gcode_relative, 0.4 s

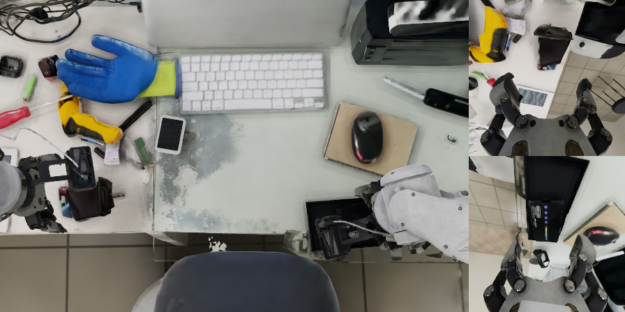R 260 -259 71, 0 0 -100, 97 25 0, 100. L 298 308 99, 4 -23 -97, -98 -22 1, 111. Camera 179 -5 1166, 17 0 -98, 0 -100 0

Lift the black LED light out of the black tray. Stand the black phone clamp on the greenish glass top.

T1 G91 G1 X0.0 Y0.0 Z0.0 A0.0 B0.0 C0.0 S99.7
T2 G91 G1 X-6.9 Y-8.2 Z-2.3 A-4.9 B-1.5 C-3.5 S105.8
